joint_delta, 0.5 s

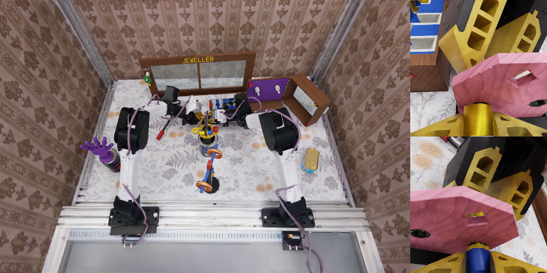R joints 18 134 80 20 -55 -66, 460 2 51, 17 93 -32, 82 5 56, 15. L joints -18 133 94 -22 54 56, 460 45 48, 6 -85 -52, -100 -8 2, 18. Camera -172 -22 947, 50 4 -86, 2 -100 -4

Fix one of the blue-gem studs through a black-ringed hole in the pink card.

R509496502505481498485 L496503505501494498482
